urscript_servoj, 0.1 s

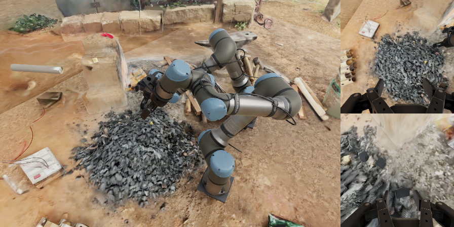R joints -52 -122 -97 -34 82 27, 663 10 231, 34 6 -94, 17 -99 0, 57. L joints -46 -53 -109 -85 73 40, 373 347 598, 49 2 -87, -1 -100 -3, 88. Camera -45 898 1289, 34 -61 -71, -87 -49 0
servoj([-0.9057, -2.1339, -1.6845, -0.5971, 1.4278, 0.4707]) # right
rq_move(89) # right
servoj([-0.8113, -0.9308, -1.9083, -1.4863, 1.2680, 0.7063]) # left
rq_move(0) # left

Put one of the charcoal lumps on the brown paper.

servoj([-0.9119, -2.1415, -1.6813, -0.5964, 1.4404, 0.4347]) # right
rq_move(87) # right
